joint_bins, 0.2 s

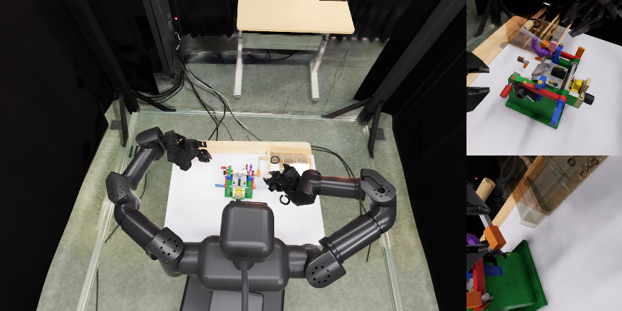R joints -119 -54 139 -134 80 -22 30, 413 -131 155, 54 35 -76, -73 66 -21, 31. L joints -72 54 -79 -74 8 -55 -59, 478 166 209, 0 -70 -72, -35 67 -65, 15. Camera -88 36 1337, 46 1 -89, 3 -100 1

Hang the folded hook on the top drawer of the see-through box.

125 134 126 131 130 123 118 74 129 130 128 126 129 129 129 37
